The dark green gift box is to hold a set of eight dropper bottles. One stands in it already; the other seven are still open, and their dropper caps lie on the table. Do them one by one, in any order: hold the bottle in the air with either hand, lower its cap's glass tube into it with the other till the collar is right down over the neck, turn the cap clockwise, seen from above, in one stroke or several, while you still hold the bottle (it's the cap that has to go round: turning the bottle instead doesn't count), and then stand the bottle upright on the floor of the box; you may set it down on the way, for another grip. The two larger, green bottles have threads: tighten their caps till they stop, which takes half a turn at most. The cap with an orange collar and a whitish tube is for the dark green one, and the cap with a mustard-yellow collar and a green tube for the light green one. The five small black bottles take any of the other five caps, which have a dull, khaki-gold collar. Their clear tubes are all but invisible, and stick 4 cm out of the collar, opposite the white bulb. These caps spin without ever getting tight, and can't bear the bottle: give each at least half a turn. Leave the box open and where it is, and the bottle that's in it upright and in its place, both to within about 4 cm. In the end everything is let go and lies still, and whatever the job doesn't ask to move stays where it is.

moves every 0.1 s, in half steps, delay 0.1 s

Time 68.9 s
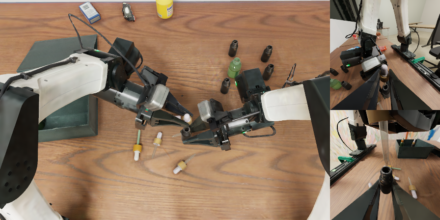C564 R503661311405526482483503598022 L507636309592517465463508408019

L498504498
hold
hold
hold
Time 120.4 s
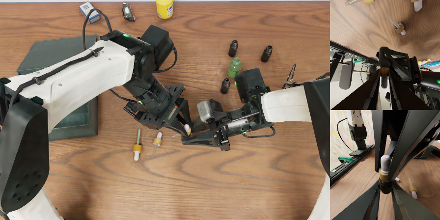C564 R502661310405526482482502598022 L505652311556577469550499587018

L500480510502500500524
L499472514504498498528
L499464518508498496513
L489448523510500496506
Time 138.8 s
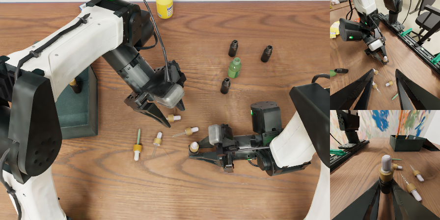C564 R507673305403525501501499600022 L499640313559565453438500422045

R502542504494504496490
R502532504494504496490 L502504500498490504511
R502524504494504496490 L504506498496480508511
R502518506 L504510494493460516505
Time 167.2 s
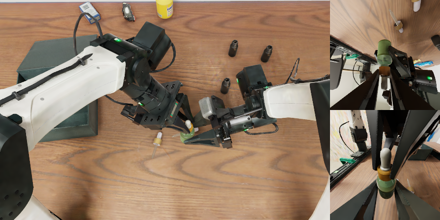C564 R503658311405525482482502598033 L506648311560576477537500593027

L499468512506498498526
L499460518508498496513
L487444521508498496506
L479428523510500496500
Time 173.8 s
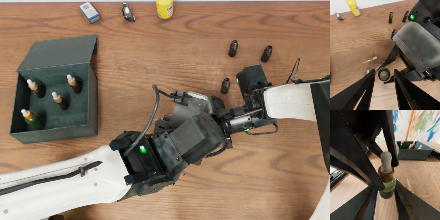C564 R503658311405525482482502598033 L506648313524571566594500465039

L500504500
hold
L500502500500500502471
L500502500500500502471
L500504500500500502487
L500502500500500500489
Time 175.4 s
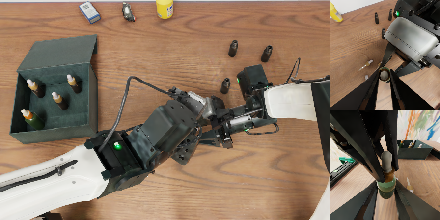C564 R503658311405527483483502598033 L507648313547570554577498436022

R500496500 L502502494502560506490
R500496498 L504500496502562506490
R498496500 L504498496502562504490
R498496500 L504498496504562504490
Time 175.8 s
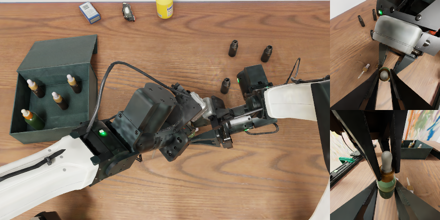C564 R503658311405527483483502598033 L507648312560570537554498416022

R500496500 L504498496504560504490
L502500496504560502490
L502500498504560502490
L502500498506560502490
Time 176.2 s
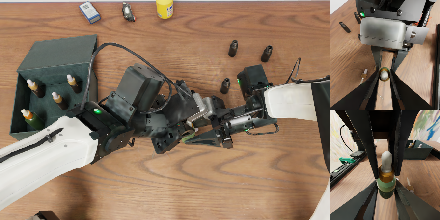C564 R503658311405526483483503598033 L508648312568571520531497405022

L500500498506560500490
L500500498508560500490
R496498500 L500500500500500500490
L500500500500500500490
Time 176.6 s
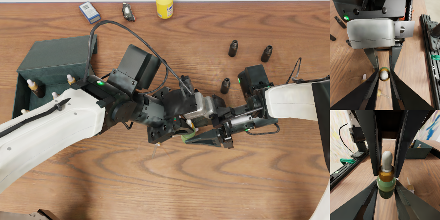C564 R504658311405526483484504599033 L508648312571571501507495400022

R496498498 L494502500496494502490
R496500498 L494502502494496504490
R496500498 L496502502496496504490
L498502500496506504490
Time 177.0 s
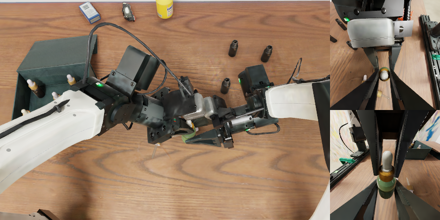C564 R504658311405526483483503599033 L508648311571570502508496400022

L498502500496516504490
L500502500498530502490
L500500500500500500490
L500500500500500500490
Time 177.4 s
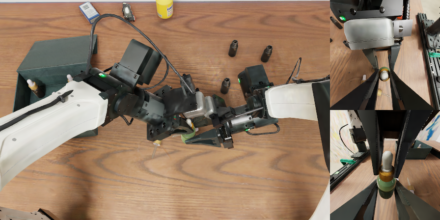C564 R504658311405526483484505599033 L508648311570572496502493400022

L496502498
L496500502
hold
R498498500502500500521
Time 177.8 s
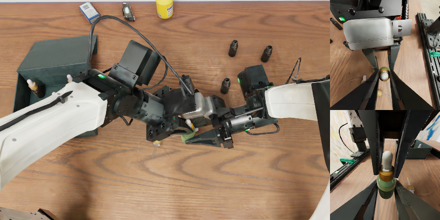C564 R504658311405526483483504599033 L508648311570571497503493400022

R498498500502500500521
R502504502498502496513
R512518509493508486500 L502490502
R514520509491508484500 L504488502
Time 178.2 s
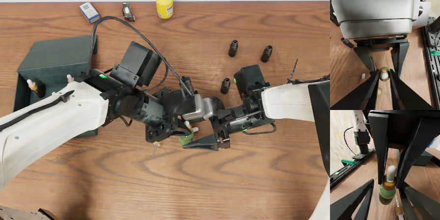C564 R501655310404520480479498598052 L507650311568573497504492400022

R512520507491508484500 L504488502
R521518511493508486500 L504488502
R529516511493510488500 L504488502
R541512512500510494500 L504488504
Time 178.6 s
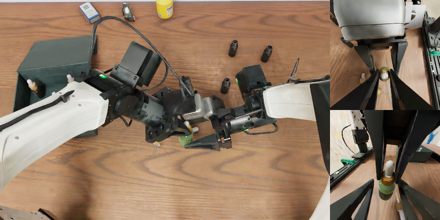C564 R504657311405524482483503598052 L507650311568573497504491400022

R547510514504510496500 L504488504
R561506521508514496500 L492484506502494498490
R571508527510518496500 L479484511502486498490
R582510548509528488500 L453474520502470500490
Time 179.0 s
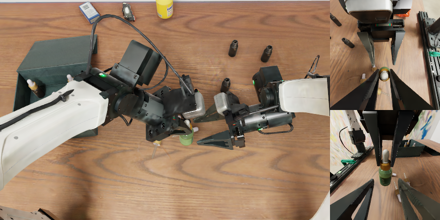C564 R513656314404526491493507599052 L506648312569572498506492401022

R585512566509534480500 L429472527502456502490
R588508580503544476500 L400476535500440506490
R590504584495550474500 L382482538496428508490
R588512582481554481500 L368484544494418510490
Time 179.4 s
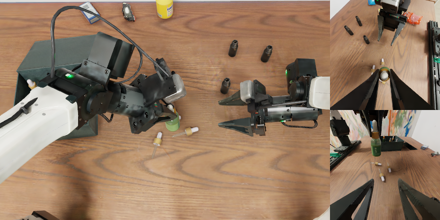C564 R528656328407534516514493599052 L494639319568571520533495406022

R586528578473556485500 L364482547494414510490
R584538578472556493500 L360492549494412510490
R584544580474558497500 L356502549494410508490
R584556578472558503500 L352514549492408508490
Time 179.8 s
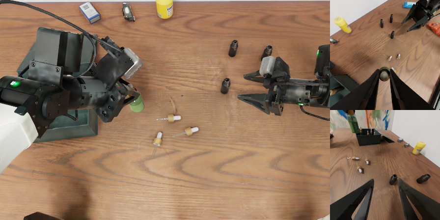C564 R543655345418539542541487590052 L473632329551571548571497429022

R582570576470558509500 L350524547492406508490
R586574574473558517500 L350526549494406508490
R588572576477558521500 L346524549496404508490
R589564570479558527500 L352526545496406508490
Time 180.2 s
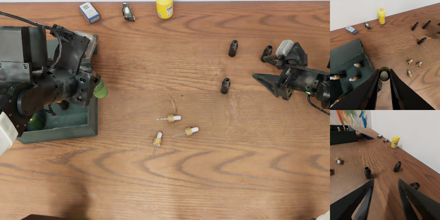C564 R556660360431535564564487576052 L450631338523572566595498469022

R589558566483556529500 L356530545494410508490
R571558555483546527500 L391544531494432508490
R552564544483538525500 L421550524498450508490
R527564527485526519500 L452546510500470506490
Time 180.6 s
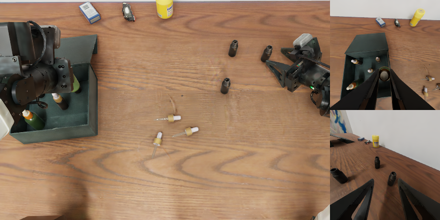C564 R567665371444528578580494560052 L434635345498572569600499503022

R513562515485516513500 L468558494494482506490
R506548508486510509500 L477554487490488506490
R506536506490508504500 L481540489492490506490
R506528504492506502500 L484530491494492506490
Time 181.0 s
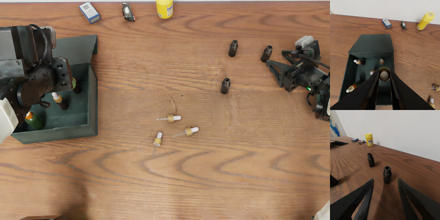C564 R568669372446528580583500556052 L432639345495572569600499509022

R504528502494506502500 L484530491494492506490
R504530500494506500500 L485530489494494506490
R504532500492506500500 L485530489494494504490
R502528498492504500500 L488524491494494504490
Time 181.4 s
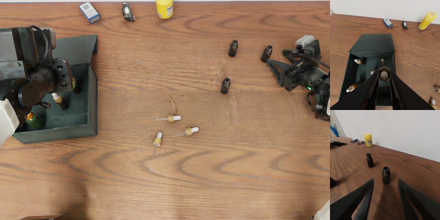C564 R569670373448529580584500555052 L431641344493573568600500510022

R502516498 L492514496496496504490
R500508500 L494506498
R498504500 L498504500
hold
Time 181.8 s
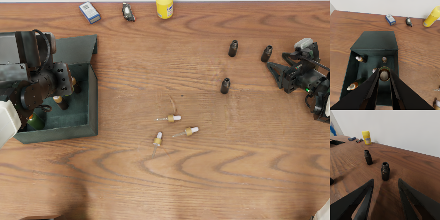C564 R569672373449530580585502553052 L430642344490574567599502512022

hold
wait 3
L502512500500502498490
L504524498
L506538496496502496490
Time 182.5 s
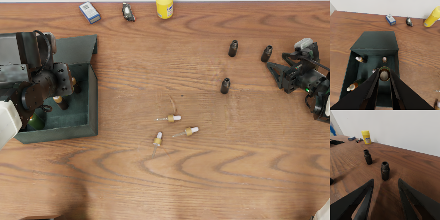C564 R570672373449530580585502553052 L430644344490573567599502512022

L506544496496504494490
L506554498498504496490
L506562498
L508566496496504496490
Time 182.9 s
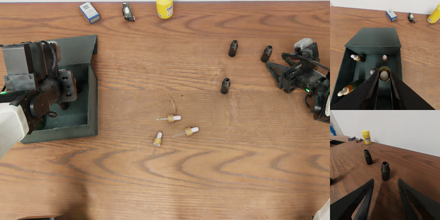C564 R569672373449530580584502553052 L430651344490573567599502512022

L508562494496504496490
L508548496
L508538498
L508528498
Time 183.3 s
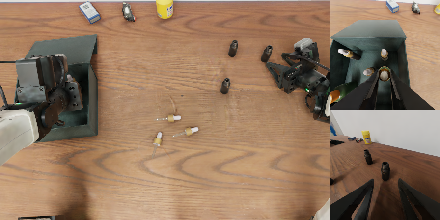C564 R569672373449530580584502553052 L430661344490574566599502512022

L508524500
L508514500
L508508500
L508504498
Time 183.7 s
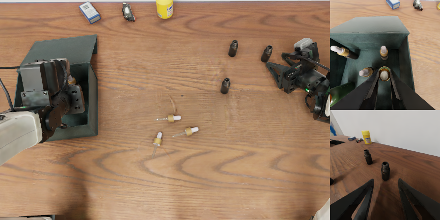C564 R569672373449530580584502553052 L430664344490574566599502512022

L508504498
L508502498498504496515
L508500498498504496515
L506488498498504496511
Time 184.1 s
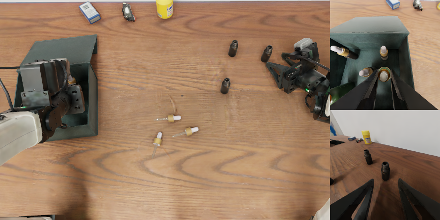C564 R569672373449530580584502553052 L430664344491574566599502512036

L504476498
L502444504
L501408516510502500500
L517378519510512504512
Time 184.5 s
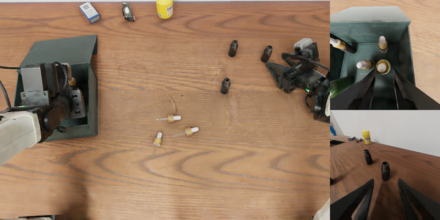C564 R569672373449530580584502553052 L431663340492579561599501511036

L534372508502524510512
L569392487491550518506
L599410473483572527500
L616430464475584531500
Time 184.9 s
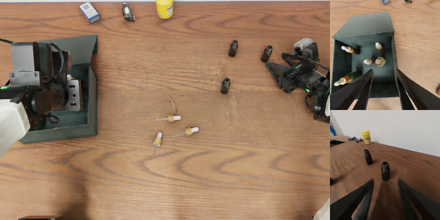C564 R569672373449530580584502554052 L439650335498586551599507492048

L620438464476590533500
L623460476474590535500
L623486482470590536500
L620514496470586536500
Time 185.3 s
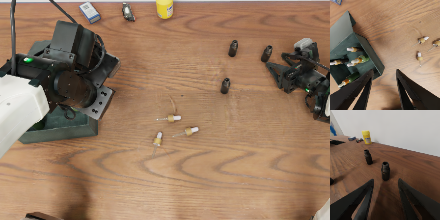C564 R569672373448530580584502554052 L461646327504596529581514443048

L616526506472584533500
L613538515473578531500
L609548521475574529500
L605550525477570525500
